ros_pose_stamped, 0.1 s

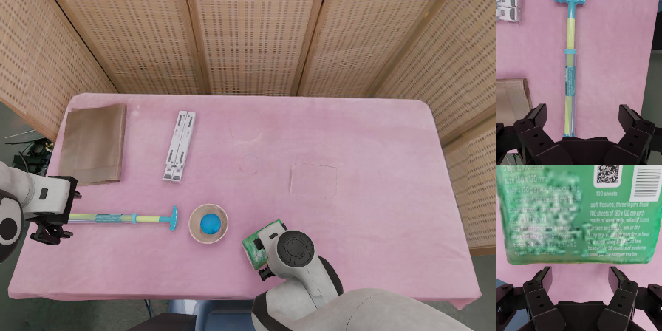R 270 -107 35, -7 -4 -100, 54 -84 -1, 67. L 348 425 220, 0 0 -100, -100 -7 0, 85. Camera 243 -2 879, 37 1 -93, 6 -100 2
right_pose: {position: {x: 0.2697, y: -0.1066, z: 0.0347}, orientation: {x: 0.958, y: 0.284, z: -0.038, w: 0.008}}
right_gripper: {position: 0.0673}
left_pose: {position: {x: 0.3485, y: 0.4248, z: 0.2201}, orientation: {x: -0.733, y: 0.680, z: -0.001, w: 0.001}}
left_gripper: {position: 0.0847}

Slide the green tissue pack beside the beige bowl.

right_pose: {position: {x: 0.2839, y: -0.0972, z: 0.0309}, orientation: {x: 0.961, y: 0.274, z: -0.033, w: 0.007}}
right_gripper: {position: 0.0674}
left_pose: {position: {x: 0.3485, y: 0.4248, z: 0.2201}, orientation: {x: -0.733, y: 0.680, z: 0.000, w: 0.000}}
left_gripper: {position: 0.0850}
